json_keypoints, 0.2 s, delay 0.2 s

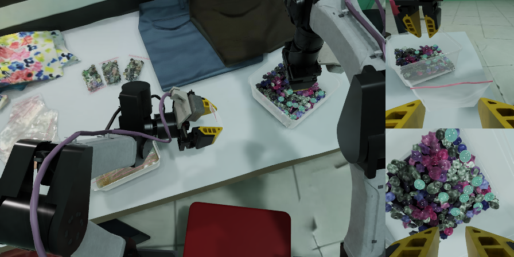R 425 -145 104, 0 1 -100, -99 -15 0, 24. L 310 43 123, 25 -94 -25, -96 -26 2, 48. Camera -4 -2 745, 42 13 -90, 5 -99 -12
{"right": {"points": [424.6, -145.6, 224.0, 446.6, -141.3, 104.1, 403.3, -147.9, 104.0]}, "left": {"points": [279.9, 155.7, 152.7, 277.1, 34.4, 123.4, 343.1, 52.5, 122.3]}}

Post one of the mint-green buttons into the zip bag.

{"right": {"points": [430.6, -143.7, 212.7, 459.0, -153.6, 94.4, 415.8, -164.8, 93.4]}, "left": {"points": [280.0, 155.7, 152.7, 279.3, 35.0, 123.4, 341.0, 51.9, 122.4]}}
